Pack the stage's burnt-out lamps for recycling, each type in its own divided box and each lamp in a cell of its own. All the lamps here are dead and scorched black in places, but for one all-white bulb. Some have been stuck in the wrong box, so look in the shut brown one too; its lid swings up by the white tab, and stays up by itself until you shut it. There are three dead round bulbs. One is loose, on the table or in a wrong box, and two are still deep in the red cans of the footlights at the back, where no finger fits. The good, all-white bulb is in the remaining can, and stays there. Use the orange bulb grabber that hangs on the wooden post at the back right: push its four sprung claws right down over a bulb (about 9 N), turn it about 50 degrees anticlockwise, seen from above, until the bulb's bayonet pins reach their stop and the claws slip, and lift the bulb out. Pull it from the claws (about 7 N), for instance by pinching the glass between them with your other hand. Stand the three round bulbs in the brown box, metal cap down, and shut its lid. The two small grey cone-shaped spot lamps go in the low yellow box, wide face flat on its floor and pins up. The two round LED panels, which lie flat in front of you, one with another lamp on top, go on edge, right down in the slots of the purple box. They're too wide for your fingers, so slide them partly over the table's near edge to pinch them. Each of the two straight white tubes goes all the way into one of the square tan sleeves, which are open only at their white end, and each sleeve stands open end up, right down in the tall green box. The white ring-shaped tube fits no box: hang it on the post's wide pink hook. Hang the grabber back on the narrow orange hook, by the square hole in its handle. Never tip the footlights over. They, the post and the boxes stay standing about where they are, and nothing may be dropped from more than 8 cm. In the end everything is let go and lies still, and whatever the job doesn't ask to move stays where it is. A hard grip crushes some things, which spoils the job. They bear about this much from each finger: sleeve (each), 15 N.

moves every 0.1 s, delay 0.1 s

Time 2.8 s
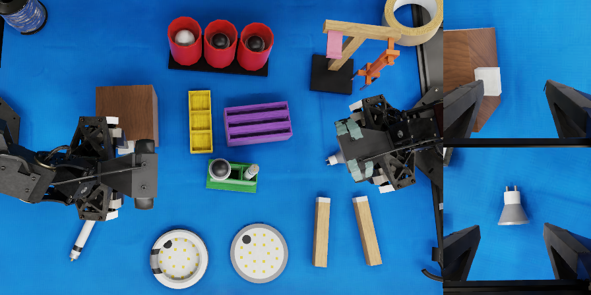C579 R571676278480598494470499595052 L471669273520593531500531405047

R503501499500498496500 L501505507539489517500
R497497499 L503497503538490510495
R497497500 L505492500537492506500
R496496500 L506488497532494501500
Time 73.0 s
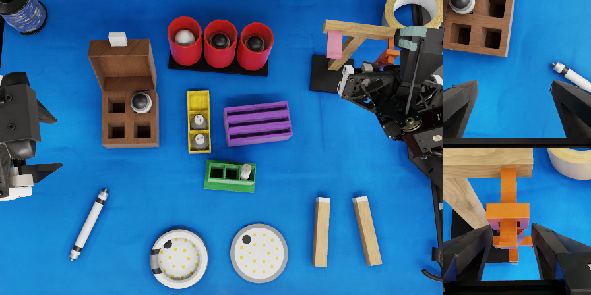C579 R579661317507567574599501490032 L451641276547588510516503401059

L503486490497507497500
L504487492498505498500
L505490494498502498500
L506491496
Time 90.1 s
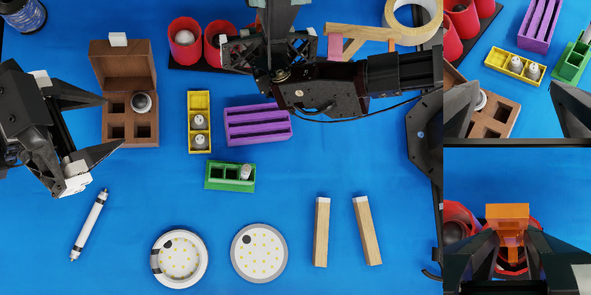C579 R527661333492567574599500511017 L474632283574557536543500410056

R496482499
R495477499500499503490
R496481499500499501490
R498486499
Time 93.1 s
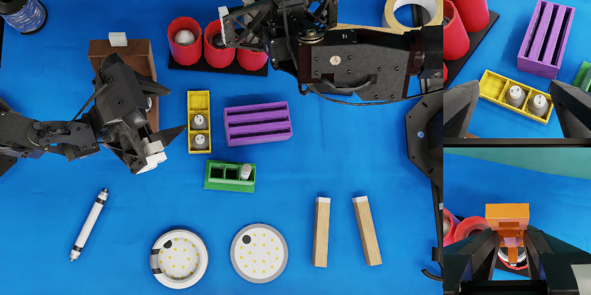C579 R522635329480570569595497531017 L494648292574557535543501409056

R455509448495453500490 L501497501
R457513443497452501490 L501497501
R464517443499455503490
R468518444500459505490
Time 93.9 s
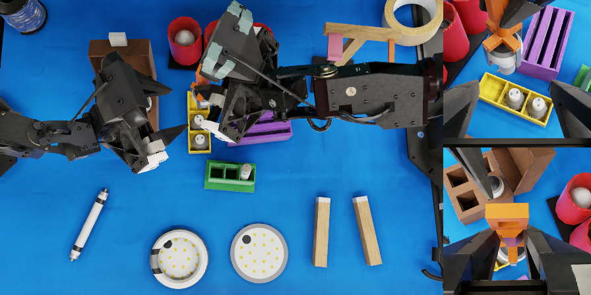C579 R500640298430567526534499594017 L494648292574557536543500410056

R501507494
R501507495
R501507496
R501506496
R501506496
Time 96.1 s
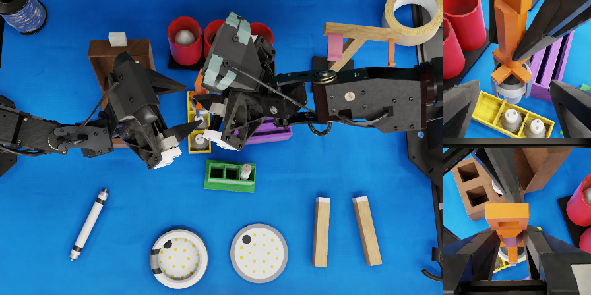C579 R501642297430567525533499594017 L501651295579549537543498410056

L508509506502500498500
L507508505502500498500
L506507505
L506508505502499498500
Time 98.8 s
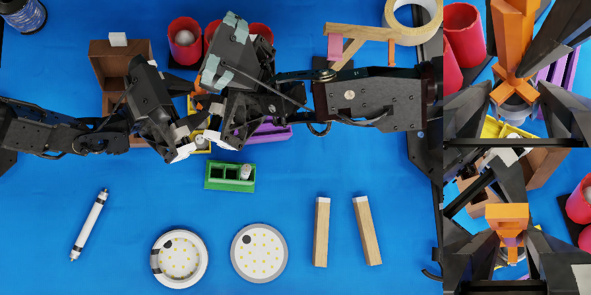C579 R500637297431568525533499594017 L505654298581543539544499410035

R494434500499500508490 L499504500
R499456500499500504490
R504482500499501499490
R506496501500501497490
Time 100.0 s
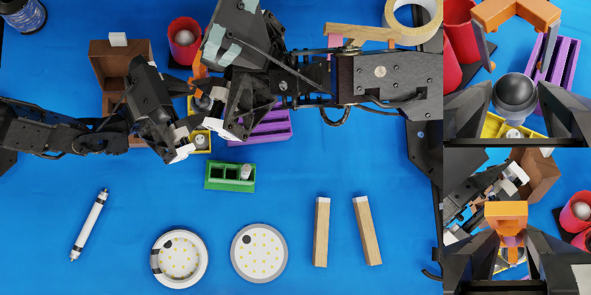C579 R501625297430567525533500594017 L505655298581544539543499410035

hold
hold
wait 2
R509502509498507497490 L489500493500502500490
R519504518495515494490 L478500485500503501490
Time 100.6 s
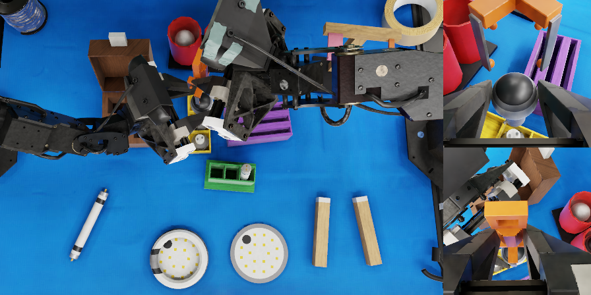C579 R502625298433569527537500593017 L504655297581544538543499410035

R529507529494527491490 L452490492500496499490
R534510538494536490490 L432479501500489496490
R531512540496541491490 L420489516500484495490
R525517538499543491490 L416505524501483495490
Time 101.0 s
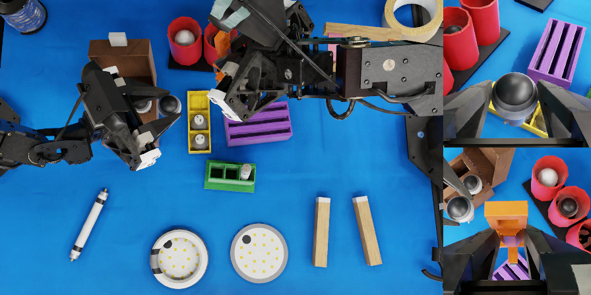C579 R512626308451576542568502574017 L485650296579541546552497414035

R515522532502544493490 L432525524501487497490
R509522528505544495490 L450536519502491498490
R499523520509543498490 L470538512504496503490
R492524515511542499490 L482536507506499508490
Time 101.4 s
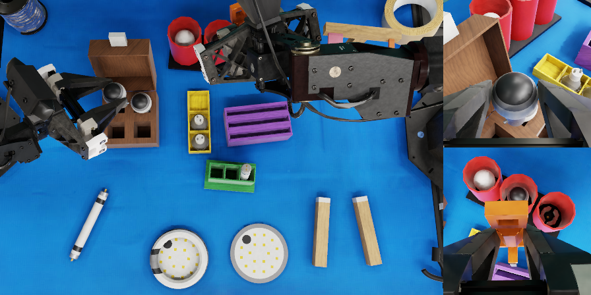C579 R515633318484577562596498527017 L467659303573537557563494423035

R483529506513539501490 L492521502503501505490
R479531501515538502490 L498508500500501499490
R486529499511524500490 L499502500
R496524498506510497490 L497504501
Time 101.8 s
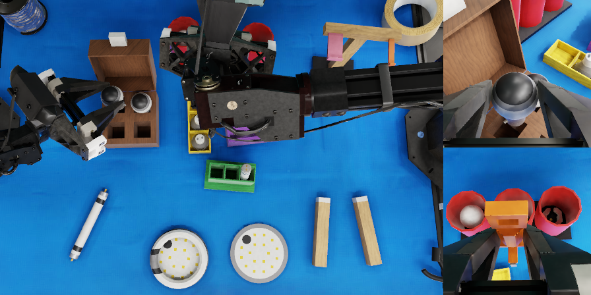C579 R509642319512567573599501483017 L466662303574537557563494422035

R500513500503503498490 L495505502
R500507500502501500490 L495505502
R500504500 L495505502502500503490
R501502500 L495504502
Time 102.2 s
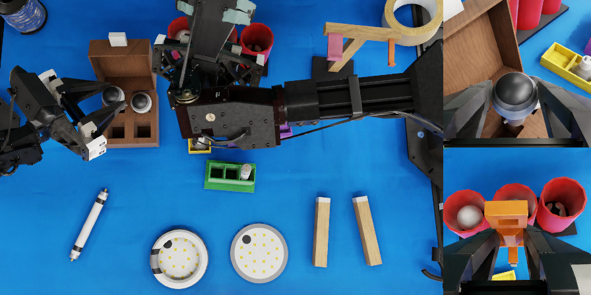C579 R508645319513567573598501481017 L466663303574537557563494422035

R502503500 L496503502
R502503500 L497502501
R502503500
R502502500
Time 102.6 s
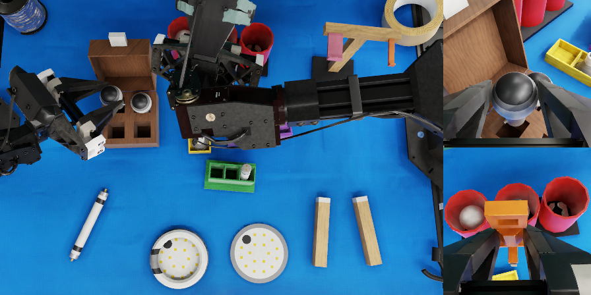C579 R508645319513567574598502481017 L465663303573537557563496422035

R502503499
R502503499
R501502500
hold
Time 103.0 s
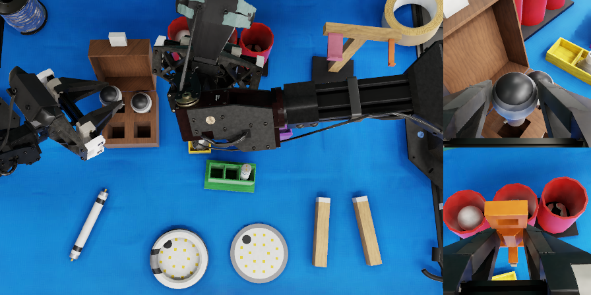C579 R508646319514566574598501481017 L465663303573537557563497422035

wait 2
L500505500500500502490
L499509500501500503490
L498510501501500504490
L498506501
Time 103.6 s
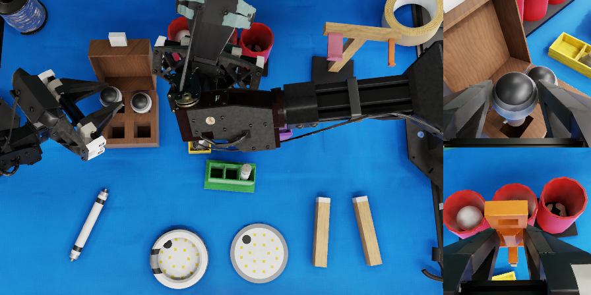C579 R508646319514566574598501481017 L465666304572539558563500422035

L498506501501500502490
L498507501501500503490
L498508501501500503490
L497509501501500503490
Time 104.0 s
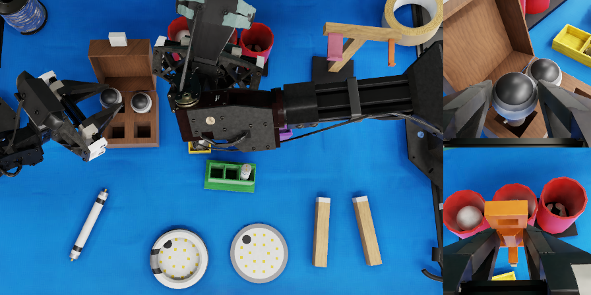C579 R508646319514566574598501481017 L464668304570541558562504422035

L498507501
L499503501
L498502501
L498501501
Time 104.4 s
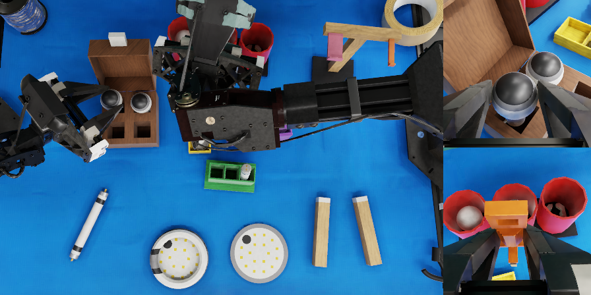C579 R508646319514566574598501481017 L464669304570541558562505421035

hold
L499501502
L498501502
hold
hold
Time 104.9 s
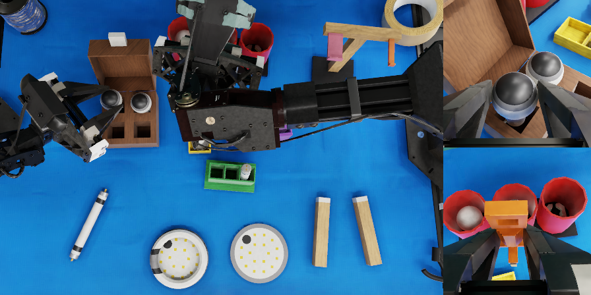C579 R509646319514566574598501481017 L464669304570541558562505422035

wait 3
L500504500
L500507500499499499490
L501508500500499498490
L501506500
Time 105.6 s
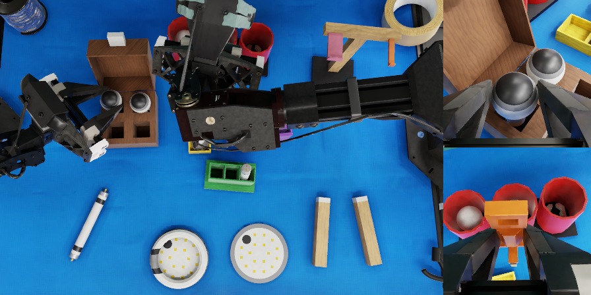C579 R509646319514566574598501481017 L464672304570541559564503423035

L501505499500500498490
L502506498
L502507498500500497490
L502504498
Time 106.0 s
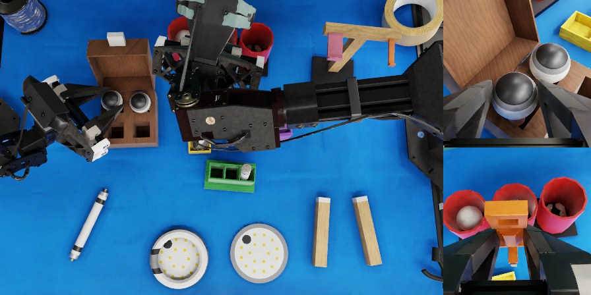C579 R509646319514566574598501481017 L464674304570540559564501423035

L502501499
L501499499501501500514
L501499499500501500513
L501499499500501500512
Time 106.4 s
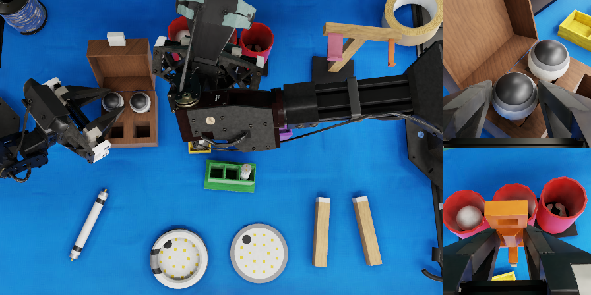C579 R509646319514566574598501481017 L464674304570540559564501423046

L502498498
L501498499
hold
hold
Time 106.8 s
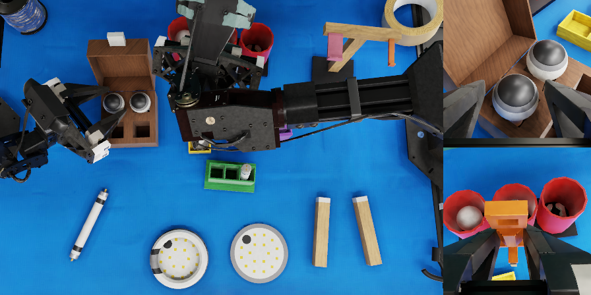C579 R509646319514566574598501481017 L464674304571539559564501423047

hold
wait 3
R503501506500501500490 L494488494
R507502513500502499490 L488475488
R508502517 L486472484
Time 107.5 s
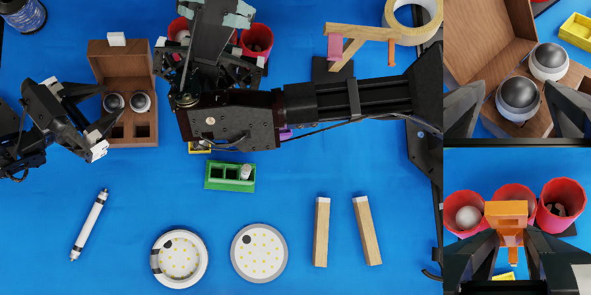C579 R509647320515565574598499481017 L462668302571539559563502423047

R509501523 L497471483498499503500
R508499526500502501490 L507471484497498506500
R507497526 L515471484496498506500
R505495524 L519469481494501505500
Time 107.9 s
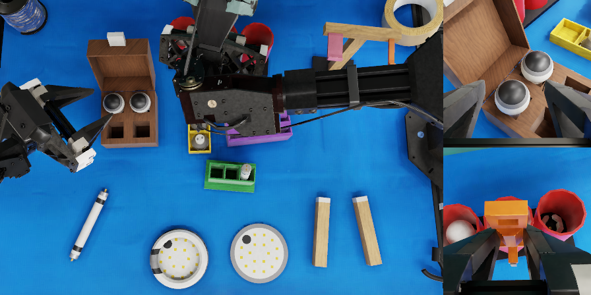C579 R512649328517566574598499478017 L462659297567545559563508422047

R504495521 L521466478493503505500
R503496518 L520467479492504504500
R501495512501498502490 L519464480492506502506
R499494507501498502490 L518461480492507501506
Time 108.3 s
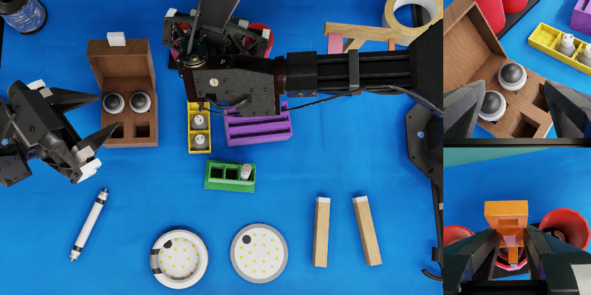C579 R512650332517566574598499479017 L467651291566553552557508419049

R497493504501498502490 L518461481493508500500
R498493504 L516463482494508498500
R499493503 L513465485495507497500
R500493502 L512468486495506497500
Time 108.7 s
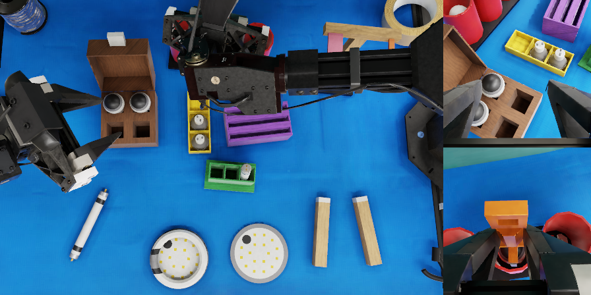C579 R512650333516565574598499480017 L470640286570557543549505413052

R500493503 L511472488496506497500
R500493503 L510475490496505497500
R500493503 L509480493497503497500
R500498503 L508485495497501497500
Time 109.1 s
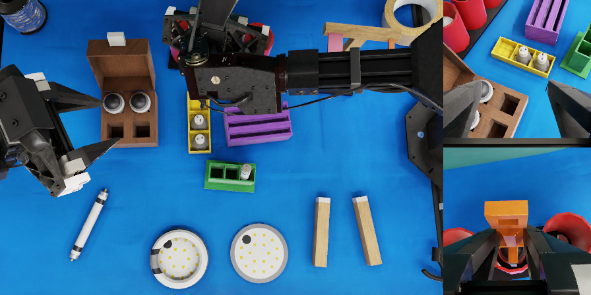C579 R511649333515565574598500480017 L471635284572558537544502410052

R500502502500500499490 L507488496498501497500
R500505501 L507489496
R501508501 L507489497499500497500
R501511501500500497490 L507490497
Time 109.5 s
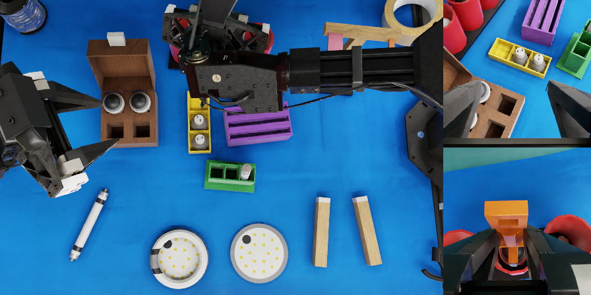C579 R511649333515565574598500481017 L471634284573559536543502410052

R501513501500500497490 L507491497
R501513501500500497490 L506494498
R501511501500500497490 L504496498
R501510501500501497490 L502498499
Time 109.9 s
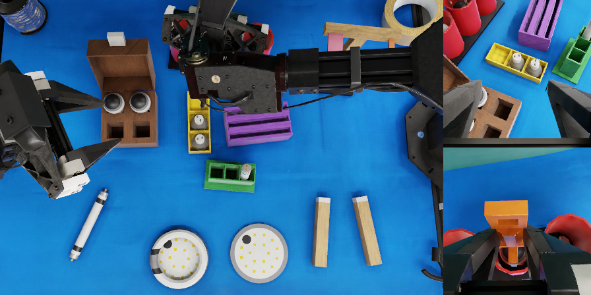C579 R511650333515565574598500481017 L473632283574557536543500410052

R501509501
R501508501
R501507501
R500505500
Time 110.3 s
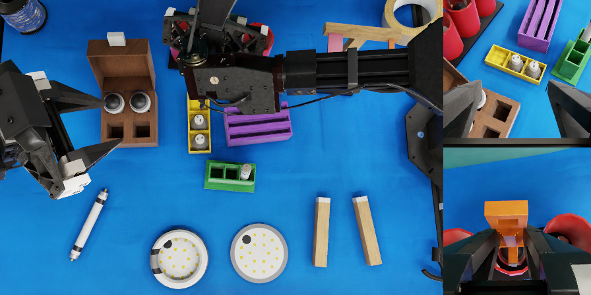C579 R511652333516565574598498481017 L473632283574557536544500410052

R500503500
hold
hold
hold
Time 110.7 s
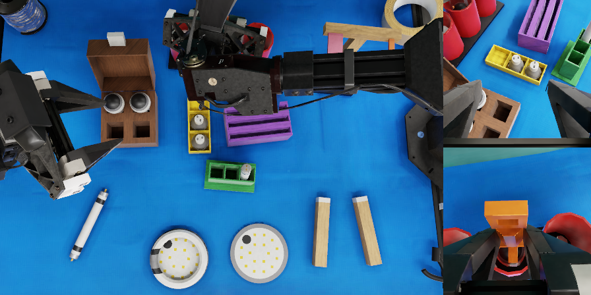C579 R512652333517565574598497481017 L473632283574557536544500410052

R501505500
R503510500499500499490
R503514499
R503519500500500500490
R502521499
R503520499500500501490
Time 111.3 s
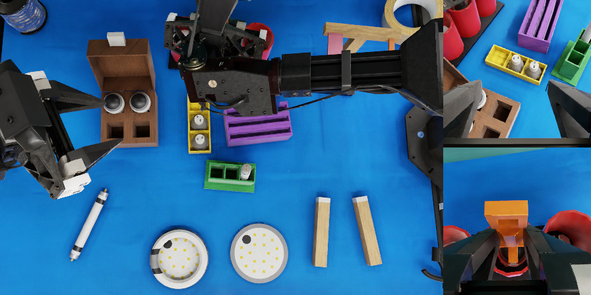C579 R511656334516565575598498481017 L473632283574557536544500410052

R503522498
R504525498498500500490
R503521497498500500490
R501516497498501501490
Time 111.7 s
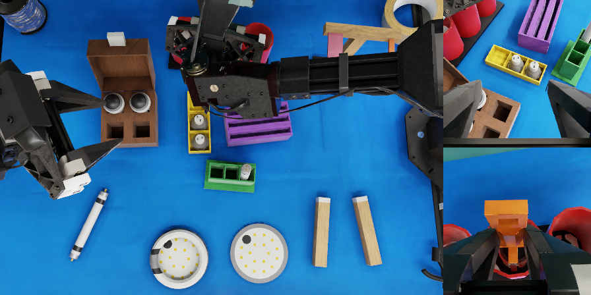C579 R511661334514565575598500481017 L473632283574557536544500410052

R501508498
R501507498
R502507498
R502507498
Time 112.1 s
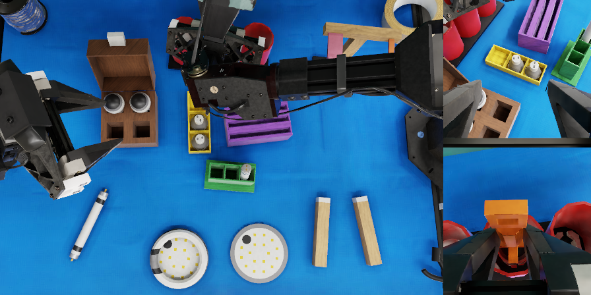C579 R511661334514565575598501481017 L473632283574557536544500410052

R502507498
R501506498
R501506498499496500490
R501506498499492499490
R500504498499485499490
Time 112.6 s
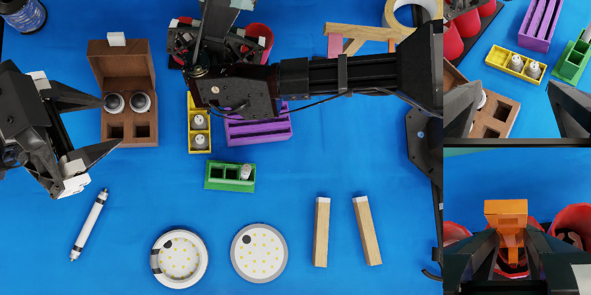C579 R511661334509565576599502486017 L473632283574557536544500410052

R499503497499480499490
R500502497499477499490
R500502497500476498490
R500503497500476498490
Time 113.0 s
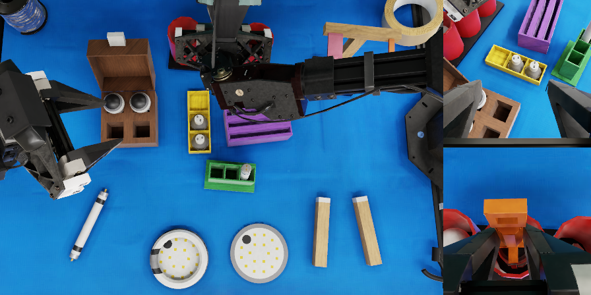C579 R510661334492565576600502509017 L473632283574557536544500410052

R501503497499477498490
R501503498499477498490
R501503498499477499490
R501503497500476499490
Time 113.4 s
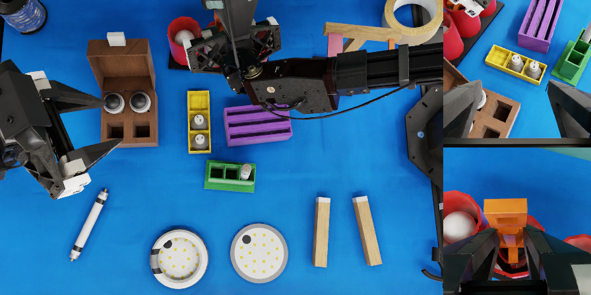C579 R510661334469565570592502539017 L473632283574557536544500410052

R501503497500476499490
R502503497500477498490
R502503497500477498490
R502502497500478498490
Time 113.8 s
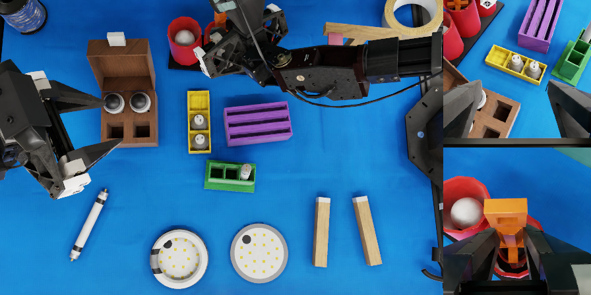C579 R509661333453565560579501561017 L473632283574557536544500410052

R502502498500479499490
R502502498500484499490
R502502497500488499490
R502502498501493499490
